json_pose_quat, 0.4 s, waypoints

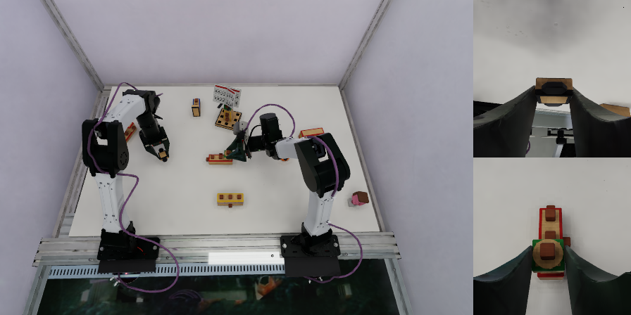R 338 -31 76, 1 96 -26, 100 -1 -1, 31. L 343 226 53, -22 -10 -97, 41 -91 0, 31. Camera -154 -36 928, 48 -3 -88, -2 -100 2
{"right": {"position": [0.338, -0.031, 0.076], "rotation": [0.431, -0.568, -0.556, -0.428], "gripper": 0.031}, "left": {"position": [0.343, 0.226, 0.053], "rotation": [0.026, 0.970, 0.209, -0.120], "gripper": 0.031}}

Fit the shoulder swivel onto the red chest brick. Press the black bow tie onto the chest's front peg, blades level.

{"right": {"position": [0.338, -0.032, 0.067], "rotation": [0.428, -0.572, -0.554, -0.427], "gripper": 0.000}, "left": {"position": [0.343, 0.226, 0.054], "gripper": 0.000}}
